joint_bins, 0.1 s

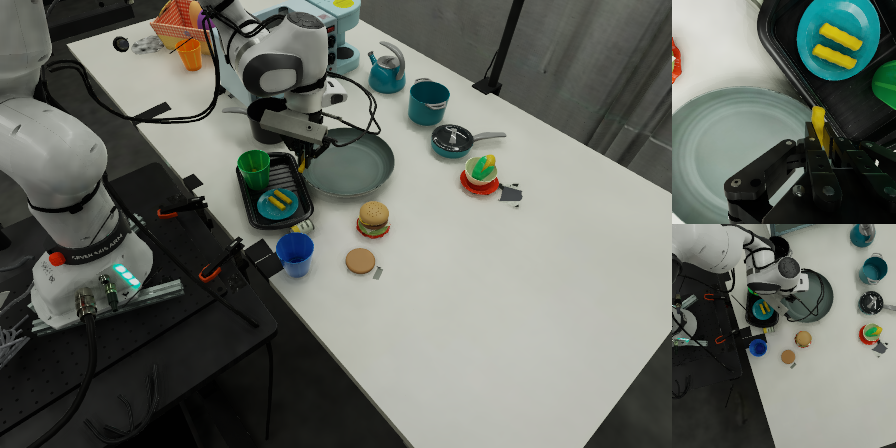R joints 21 18 -19 -140 17 154 -44, 467 -1 75, -5 3 -100, -52 85 5, 12. Camera 44 -638 791, 39 48 -78, 78 -63 0

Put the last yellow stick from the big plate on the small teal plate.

126 125 129 123 125 129 115 0
